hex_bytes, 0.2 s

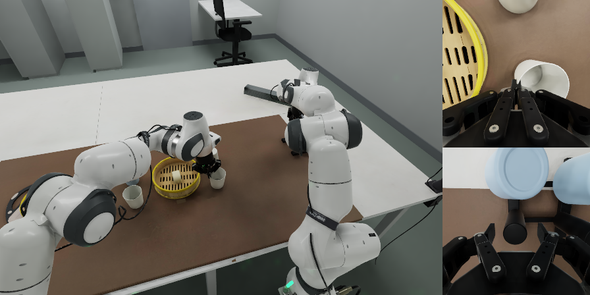R 402 814 1036, 1 100 1, 30 1 -95, 70. L -50 828 714, 14 99 4, 99 -14 6, 3. Camera 897, 0 68 74, 100 0 0

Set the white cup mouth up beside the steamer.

8008008008008008003EB8038067F9800800800F72
